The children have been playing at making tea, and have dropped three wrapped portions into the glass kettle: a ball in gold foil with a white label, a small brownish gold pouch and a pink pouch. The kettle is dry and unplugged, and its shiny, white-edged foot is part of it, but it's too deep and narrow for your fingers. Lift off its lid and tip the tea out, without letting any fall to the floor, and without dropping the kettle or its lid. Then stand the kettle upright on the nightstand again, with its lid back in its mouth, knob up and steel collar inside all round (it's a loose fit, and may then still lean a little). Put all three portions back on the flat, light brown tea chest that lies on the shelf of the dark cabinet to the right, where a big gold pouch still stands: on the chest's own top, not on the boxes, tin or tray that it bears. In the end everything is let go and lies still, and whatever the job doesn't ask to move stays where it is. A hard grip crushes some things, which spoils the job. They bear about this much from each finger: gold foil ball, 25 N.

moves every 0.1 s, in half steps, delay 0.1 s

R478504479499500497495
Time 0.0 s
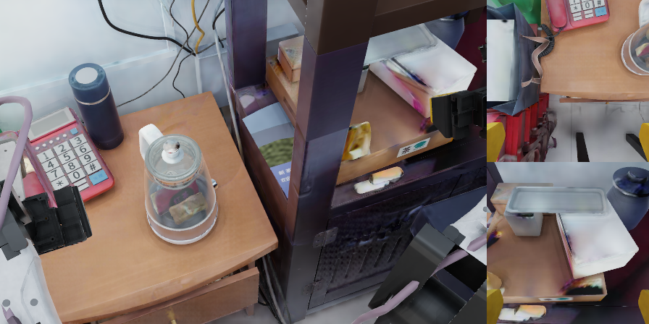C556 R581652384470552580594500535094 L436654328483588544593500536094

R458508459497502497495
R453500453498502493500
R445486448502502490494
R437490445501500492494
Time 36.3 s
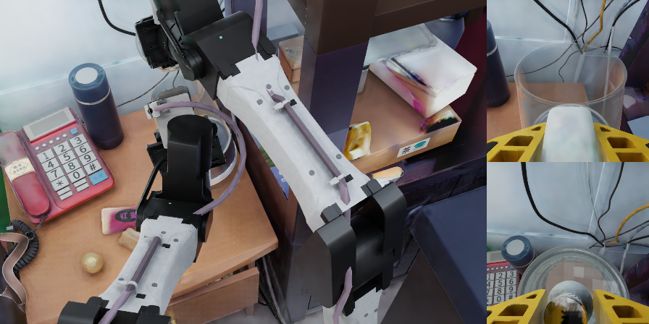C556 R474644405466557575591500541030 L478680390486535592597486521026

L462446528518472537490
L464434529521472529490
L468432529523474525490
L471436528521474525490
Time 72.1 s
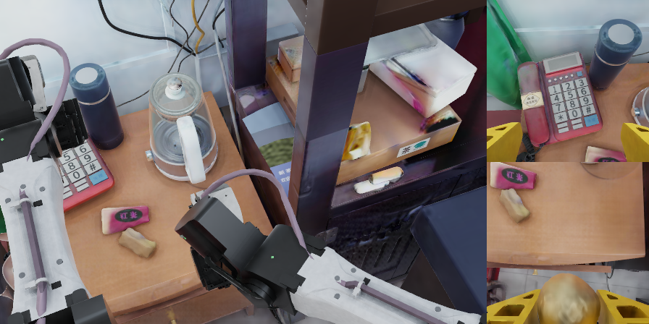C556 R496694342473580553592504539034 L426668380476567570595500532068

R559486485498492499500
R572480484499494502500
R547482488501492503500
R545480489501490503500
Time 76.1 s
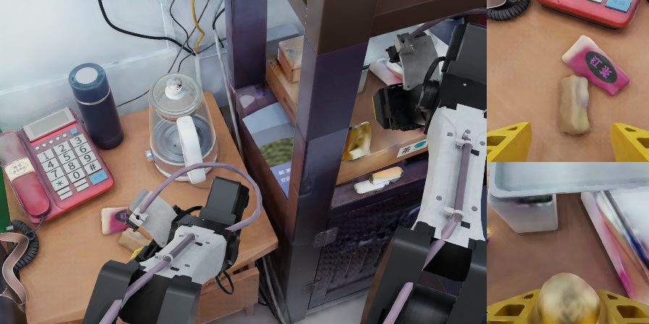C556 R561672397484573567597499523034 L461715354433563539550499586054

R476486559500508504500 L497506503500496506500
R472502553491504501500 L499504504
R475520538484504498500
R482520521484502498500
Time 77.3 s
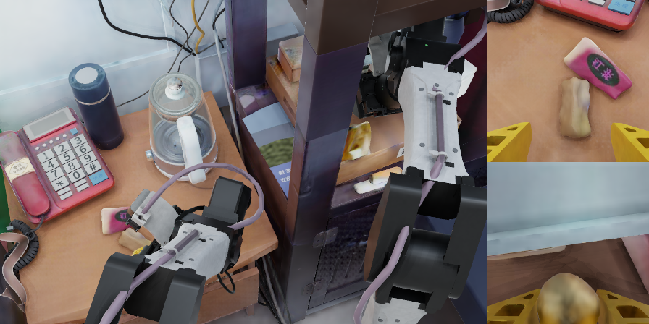C556 R557683404491586549598499520034 L461716354431561538549501587054

R487506512491498501500
R487500512
R489494513
R490490511
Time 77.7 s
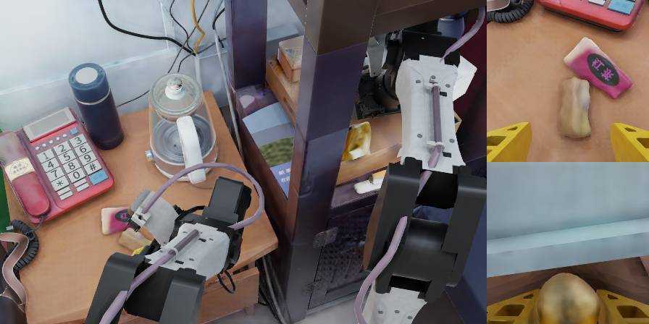C556 R556685404492589545598499520034 L461716354431561538549501587054

R490490511
R488494508
R492496505
R493498502
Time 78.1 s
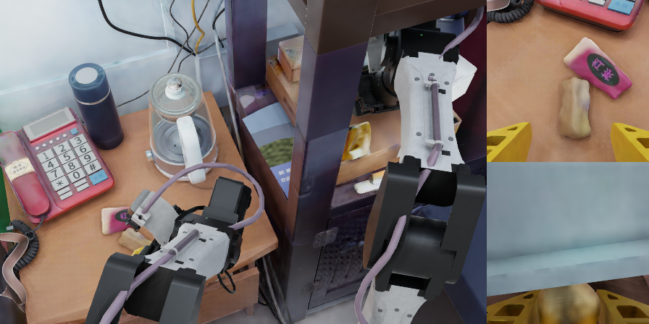C556 R556684405492589546598499520034 L461716354431561538549501587054

R495498502
R496498500
hold
hold
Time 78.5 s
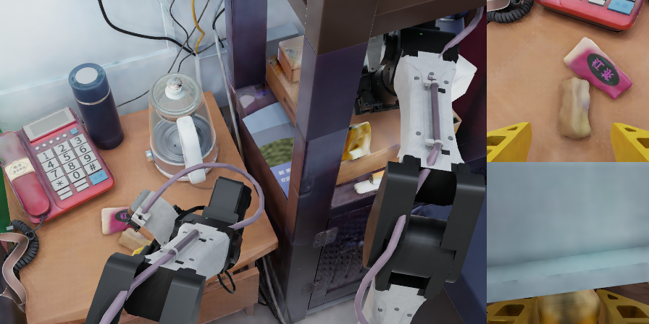C556 R555684405490588546598500520034 L461716354431561538549501587054

hold
hold
hold
R500500500499500497514 L490524509500502500495
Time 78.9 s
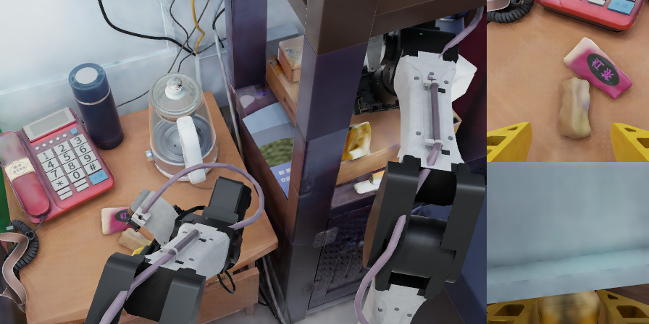C556 R555684405490588546598500520034 L461716354431561538549501587054

R500500500498500499511 L483542517500504500495
L479550511495504502500
L469554493486502503500
R503502499 L470550489489502502500
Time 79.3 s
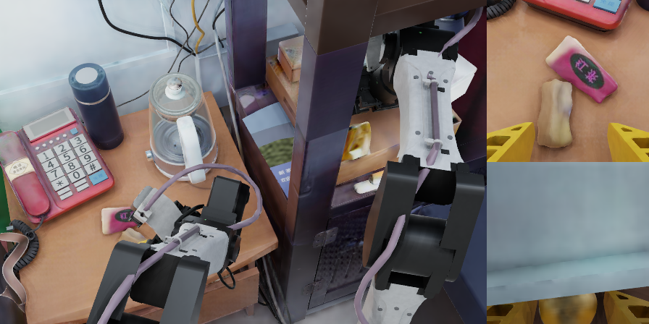C556 R555684405490589545598501521046 L460721360432560542551497586050

L473544488490502503500
L475540487490502503500
L476536485490500503500
L478532483491500501500
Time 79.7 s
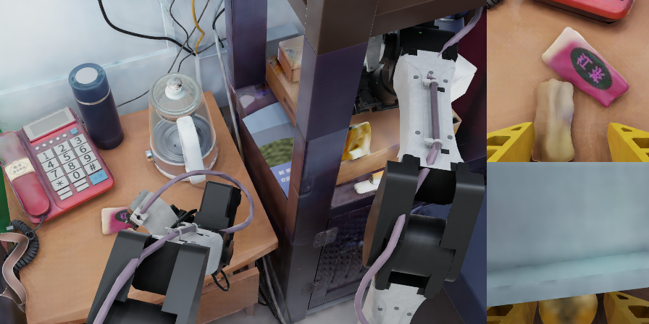C556 R555684405490589545598501521046 L458725361432560542551497586050

L480530480491500501500
L480530480493500502500
L480530480493498502500
L482530479491498501500
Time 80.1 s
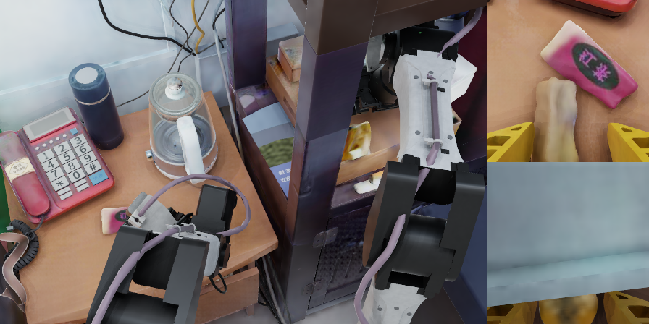C556 R555684405490589545598501521046 L457728361433560542552498586050

L484524479493498502500
L485516482
L486516480494498500500
L486516480494498500500
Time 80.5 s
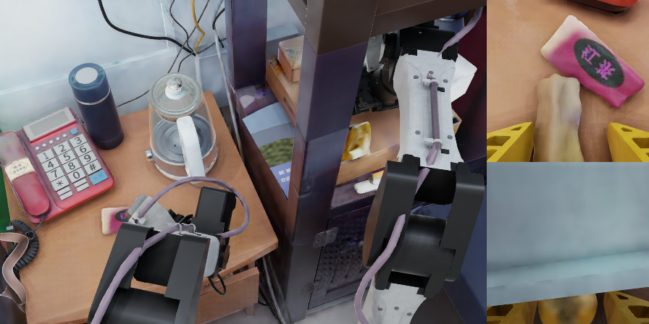C556 R555684405490589545598501521046 L457729361432560542552498586050

L486516480494498500495
L486516480494498500495
L489516483494498498493
L493516485494500498493
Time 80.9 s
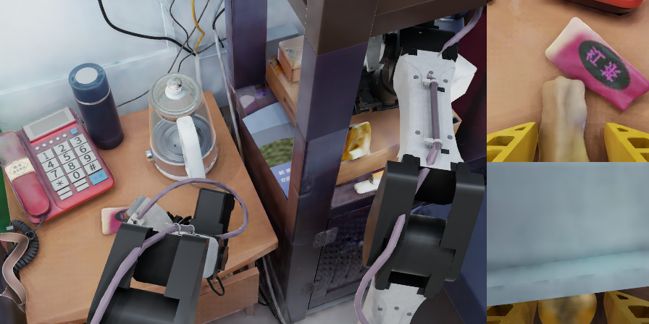C556 R555684405490589545598500521046 L456729360431559542551499586043

L496516488495500496493
L498516489493500495493
L500514489495500496493
L502514490495502496493
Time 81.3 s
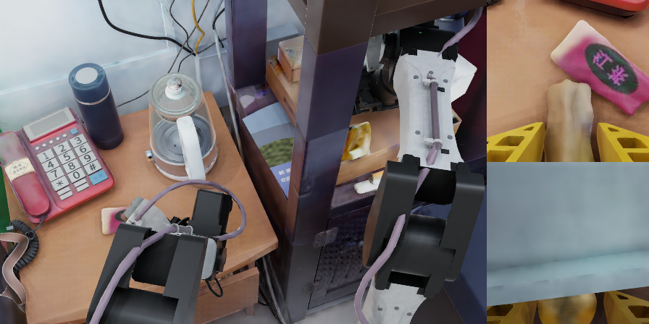C556 R555684405490589545598500521046 L455729360430559541550500586033

L502514490495502496493
L502514490493502495493
L503514491493502495493
L503514492493502495495
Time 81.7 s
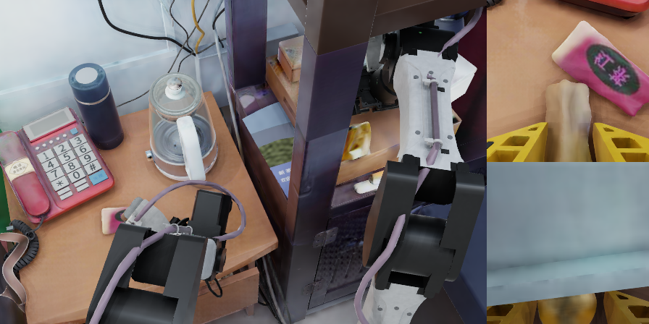C556 R555684405490589545598500521046 L454729359430558541550500586029

L503514492495502496506
L503514492495502496500
L503514491493502495500
L503514491493502495500
L503514492493502495500
L503514492495502496500
L503514492495502496500
L503514491493502495500
L503514491493502495500
R502478501514500503500 L506480489495502496500
R503454503526500505500 L511446487495502496500
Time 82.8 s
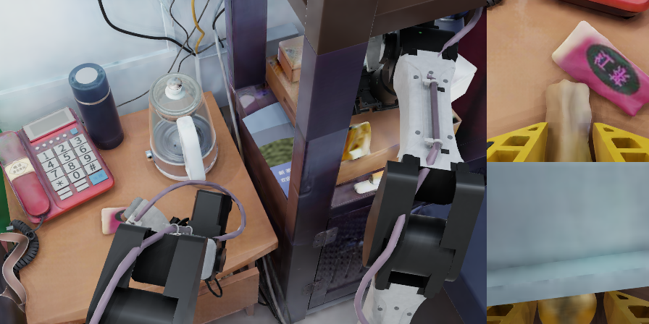C556 R555683406490588546598500521046 L454729359430559540550501586029

R506436496538500508500 L506410483500508496500
R511424483545500512500 L502378494513514494500
R517434453536498513500 L482382491518524498500
R519456426521492512500 L462410477512532502500
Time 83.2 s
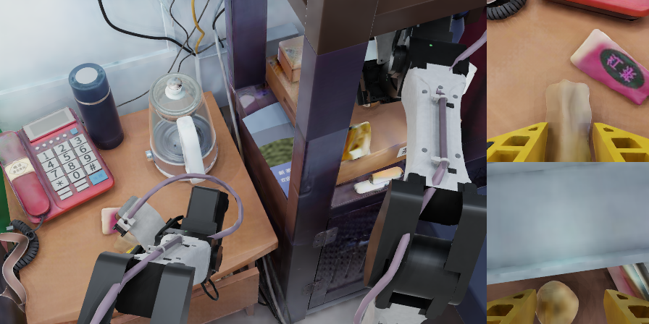C556 R559673406490576565598498518046 L454717354435563543555500584029

R516476423514490509500 L460444470504536506500
R514484422511486506500 L464454470499540508500
R512488417508482503500 L468454471499544508500
R512490415506480502500 L467452473501544509500
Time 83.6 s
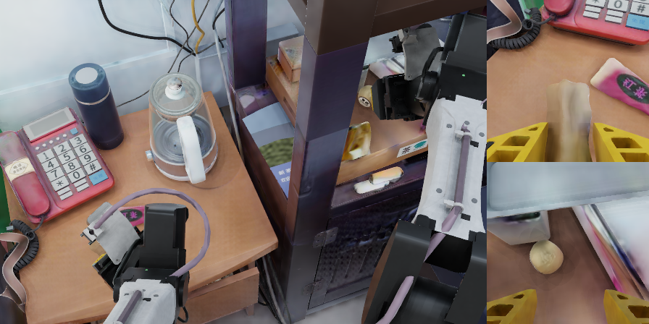C556 R564670394487573568598501519046 L445712346442562553566499575029

R507490413504478500500 L475454480502542507500
R501492411504476500500 L481458487504542508500
R498492414507476498500 L486462493504538506500
R477494417508474496506 L497468501504530506500
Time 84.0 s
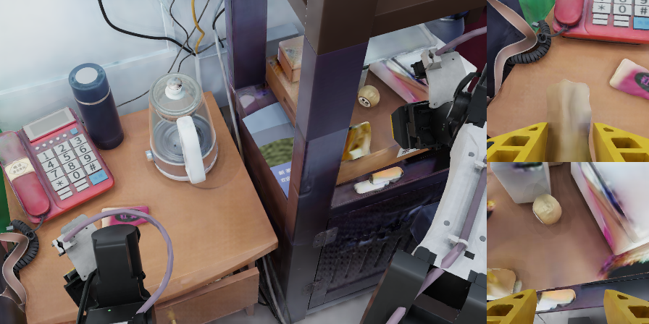C556 R569668380483573566597502524046 L438708340450562561577500564029

R455498419508472496506 L507472509505522504500
R443500419506470496500 L511476510505514504500
R457500444508476496500 L505476508507508505500
R456504445506476496506 L502474507509504505500
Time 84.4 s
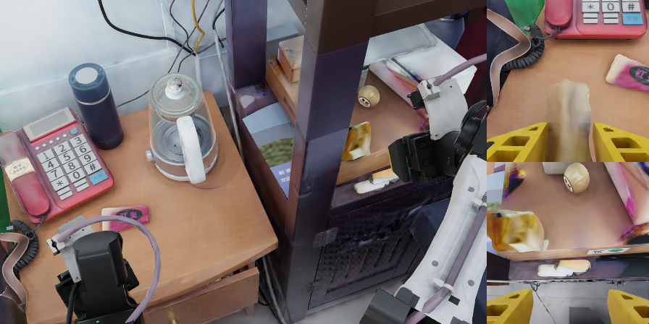C556 R563667368478573564594499534051 L439708341455562564582501557029

R449510436503476497506 L502474507509502505500
R440512425501474496500 L500478506508502503500
R456504447506480496500 L500484506
R452508452506478496505 L500490506
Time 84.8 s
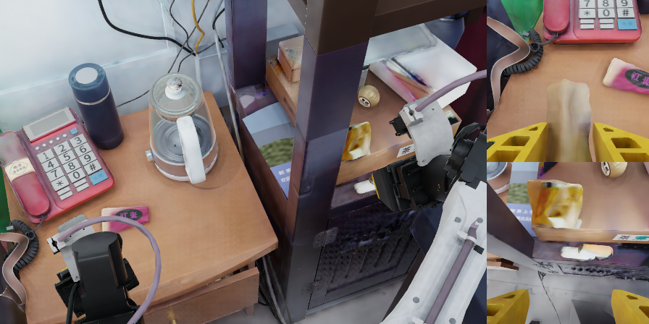C556 R556667358474574562591496542056 L439706341455560566583500556029

R440518448501476496505 L499492504
R427522439500472496500 L500492504
R442514455501478496500 L500494504
R439520463500476496500 L499494504
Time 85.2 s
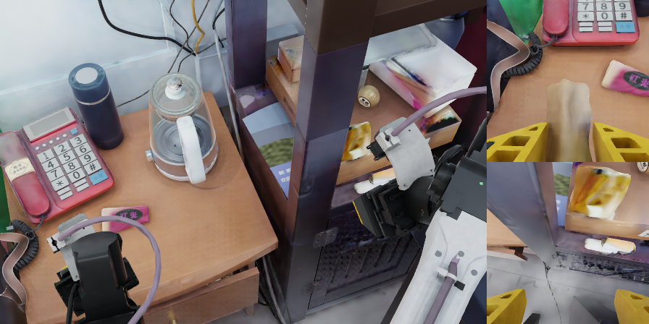C556 R548667350471575559586494551061 L439705341455560566583500556029

R430528464495474496500 L499496502
R416534456493472495500 L499496504
R442528466494484498500 L499496504
R444530473491488497500 L499496502
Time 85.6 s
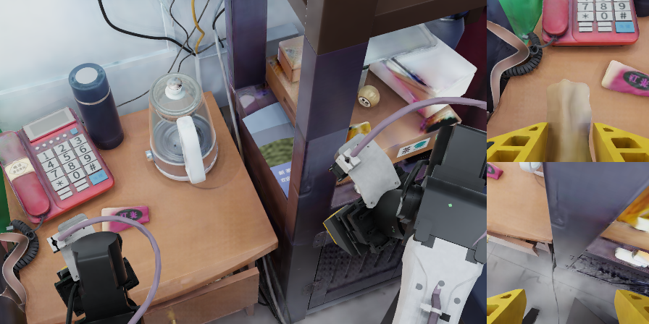C556 R537669345465576554577490563061 L439705341455560566583500556029

R434534476489486496500 L499496502
R422540475487484495500 L499496502
R451534482488494498500 L499496502
R455534483489496496500 L499496502
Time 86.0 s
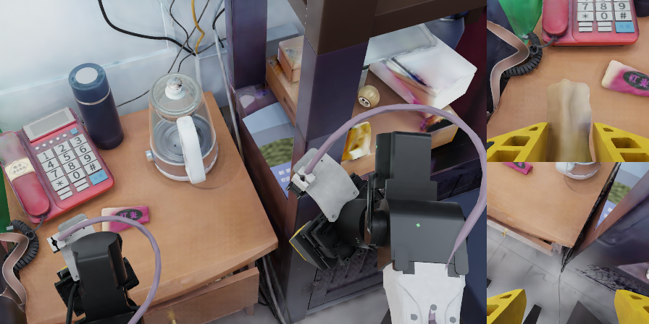C556 R524671342460579547567490573061 L439705341455560566583500556029

R444538484489492494500 L499496502
R427542479488486493500 L499496502
R454536485489496494500
R455538490488498493500
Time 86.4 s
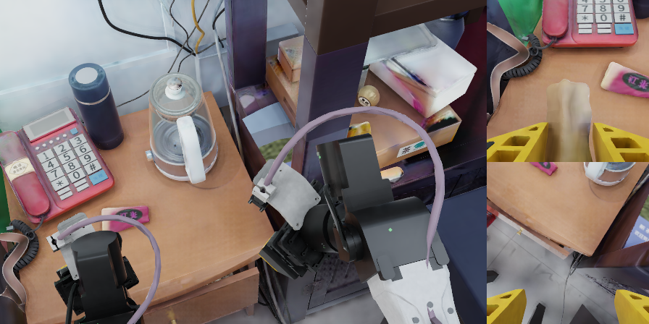C556 R513674340457581540558491581061 L439705342455559567583500556029

R444540490490492492500
R428544486488486491500
R455540488490494492500
R455540494490492492500
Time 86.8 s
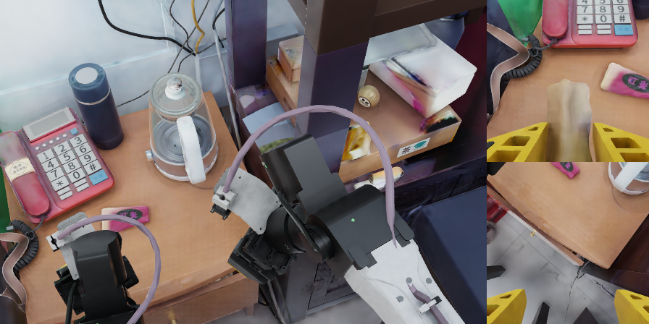C556 R502678339457585532550493586061 L439705342455559567583500556029

R445542499492488493500
R429542497492480493500
R453532495494486493500
R454526504497484497500
